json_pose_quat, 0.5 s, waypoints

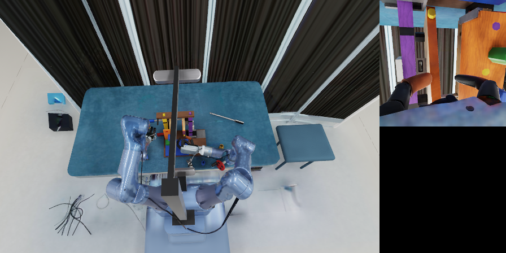R 370 -7 143, 94 27 -21, -28 96 0, 32, tips 3 100 113, -8 128 135, -13 79 74, -29 85 66, -47 88 59. L 461 208 229, 91 3 42, 41 15 -90, 15, tips -3 104 108, 14 121 132, 23 76 91, 36 82 75, 55 87 71. Camera -157 -29 1265, 47 -2 -88, -5 -100 -1
{"right": {"position": [0.370, -0.007, 0.143], "rotation": [0.623, -0.110, 0.770, 0.087], "gripper": 0.032, "thumb": [0.003, 0.100, 0.113], "index": [-0.008, 0.128, 0.135], "middle": [-0.013, 0.079, 0.074], "ring": [-0.029, 0.085, 0.066], "little": [-0.047, 0.088, 0.059]}, "left": {"position": [0.461, 0.208, 0.229], "rotation": [0.643, -0.360, 0.401, -0.544], "gripper": 0.015, "thumb": [-0.003, 0.104, 0.108], "index": [0.014, 0.121, 0.132], "middle": [0.023, 0.076, 0.091], "ring": [0.036, 0.082, 0.075], "little": [0.055, 0.087, 0.071]}}

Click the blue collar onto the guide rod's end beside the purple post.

{"right": {"gripper": 0.039, "index": [-0.008, 0.127, 0.135]}, "left": {"position": [0.463, 0.206, 0.228], "rotation": [0.638, -0.361, 0.401, -0.549], "gripper": 0.000, "ring": [0.036, 0.082, 0.076]}}
